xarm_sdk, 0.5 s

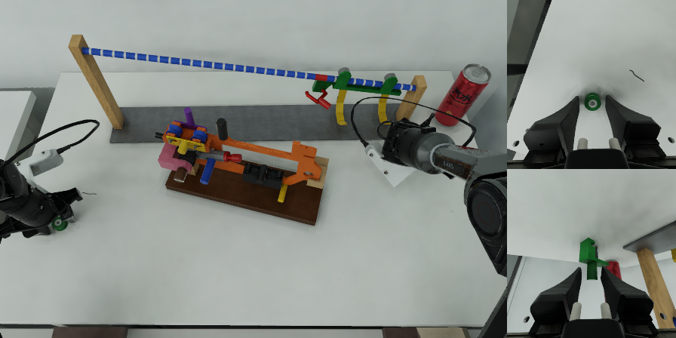R 420 -368 57, 41 -61 -68, 85 53 4, 30. L 271 393 17, 12 6 -99, 52 -86 1, 41. Camera -4 -7 705, 50 2 -87, 1 -100 -1
right.set_servo_cartesian([420.2, -368.5, 57.5, 176.7, 47.4, 119.7])
right.set_gripper_position(292)
left.set_servo_cartesian([271.3, 393.4, 16.8, 179.6, -7.7, 31.3])
left.set_gripper_position(392)

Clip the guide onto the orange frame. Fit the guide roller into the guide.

right.set_servo_cartesian([420.6, -368.1, 57.3, 176.5, 47.4, 119.6])
right.set_gripper_position(267)
left.set_servo_cartesian([271.3, 391.9, 15.3, 179.6, -7.7, 31.3])
left.set_gripper_position(377)
